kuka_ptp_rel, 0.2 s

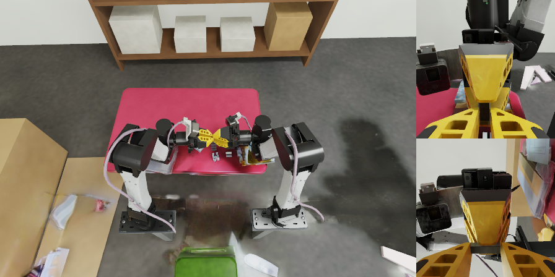R joints 13 108 32 70 -77 86, 286 -18 146, 1 100 -1, -2 -1 -100, 24. L joints -16 110 33 77 74 -1, 286 4 145, 0 -100 -1, -100 0 2, 7. Camera -151 13 910, 49 0 -87, -2 -100 -1

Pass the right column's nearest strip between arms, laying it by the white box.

R: GRIP(36.9)
L: PTP_REL {A1 0.00, A2 -0.07, A3 0.00, A4 -0.01, A5 0.00, A6 0.00}
L: GRIP(0.0)
